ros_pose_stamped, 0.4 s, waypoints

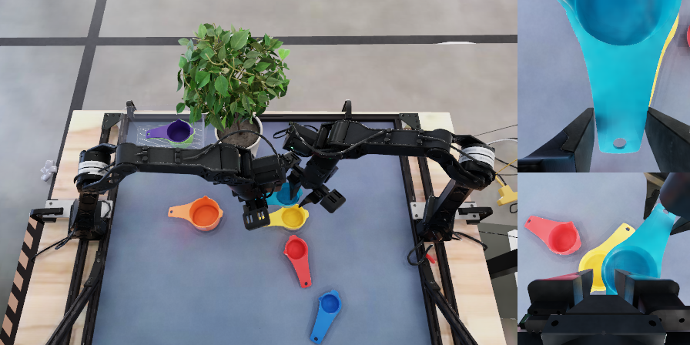R 49 -90 121, -35 35 -87, 72 70 -1, 24. L 52 9 116, 4 -28 -96, -98 -22 2, 32. Camera -287 13 1027, 42 -1 -91, 0 -100 1
right_pose: {position: {x: 0.0493, y: -0.0905, z: 0.1215}, orientation: {x: -0.376, y: -0.891, z: -0.095, w: 0.234}}
right_gripper: {position: 0.0243}
left_pose: {position: {x: 0.0518, y: 0.0087, z: 0.1164}, orientation: {x: 0.773, y: -0.617, z: 0.107, w: 0.098}}
left_gripper: {position: 0.0320}

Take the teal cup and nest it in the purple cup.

right_pose: {position: {x: 0.0575, y: -0.0970, z: 0.1409}, orientation: {x: -0.376, y: -0.891, z: -0.097, w: 0.235}}
right_gripper: {position: 0.0241}
left_pose: {position: {x: 0.0517, y: 0.0086, z: 0.1163}, orientation: {x: 0.773, y: -0.618, z: 0.107, w: 0.098}}
left_gripper: {position: 0.0000}
